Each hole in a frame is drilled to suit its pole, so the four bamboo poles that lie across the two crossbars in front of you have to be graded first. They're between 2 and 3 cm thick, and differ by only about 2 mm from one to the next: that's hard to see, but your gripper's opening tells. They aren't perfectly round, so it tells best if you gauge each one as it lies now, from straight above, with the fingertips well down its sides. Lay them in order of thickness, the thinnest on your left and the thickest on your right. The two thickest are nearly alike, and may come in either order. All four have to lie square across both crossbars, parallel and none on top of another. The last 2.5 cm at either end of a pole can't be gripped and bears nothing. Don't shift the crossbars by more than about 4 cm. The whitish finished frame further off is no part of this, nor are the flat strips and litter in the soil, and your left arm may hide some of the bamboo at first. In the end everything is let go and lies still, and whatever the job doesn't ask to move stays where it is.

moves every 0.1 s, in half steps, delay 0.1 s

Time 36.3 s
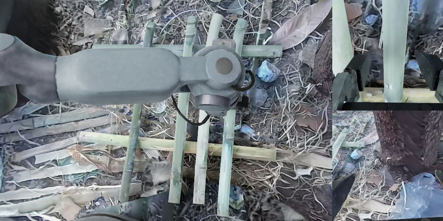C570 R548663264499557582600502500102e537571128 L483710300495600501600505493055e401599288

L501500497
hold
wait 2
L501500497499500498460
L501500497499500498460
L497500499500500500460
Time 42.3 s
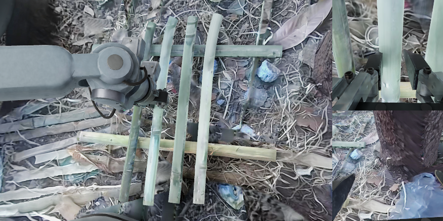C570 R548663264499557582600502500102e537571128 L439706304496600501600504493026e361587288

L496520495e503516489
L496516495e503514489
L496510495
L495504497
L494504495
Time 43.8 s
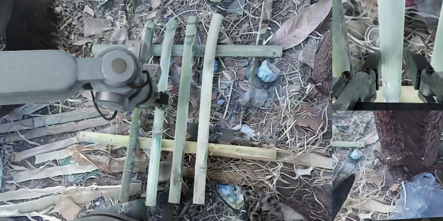C570 R548663264499557582600502500102e537571128 L439709304495600501600505493048e360588287

L502422499500500500510
L508394498
L510388486
L508400470e465474496
L506412465e469478495
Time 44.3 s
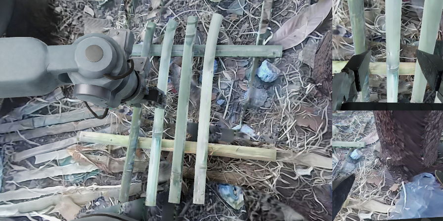C570 R548663264499557582600502500102e537571128 L438687301494600501600506494058e355583288

L504450474
L506482492
L501496504
L499498504
hold
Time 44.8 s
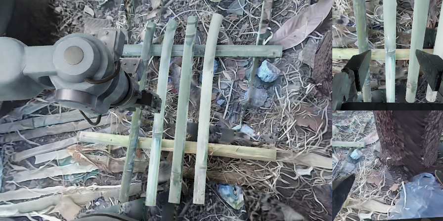C570 R548663264499557582600502500102e537571128 L438681297495600501600505493058e352581288

hold
hold
hold
hold
hold
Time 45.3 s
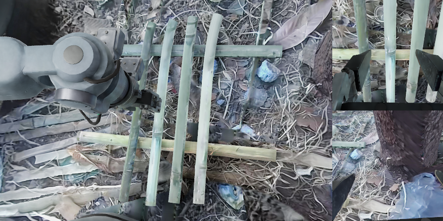C570 R548663264499557582600502500102e537571128 L438681297495600501600505493058e352581288

hold
hold
hold
hold
hold
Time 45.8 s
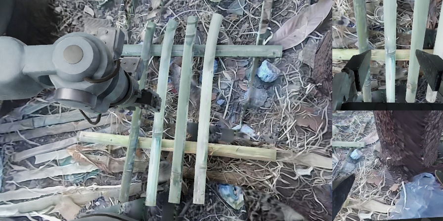C570 R548663264499557582600502500102e537571128 L438681297495600501600505493058e352581288

done
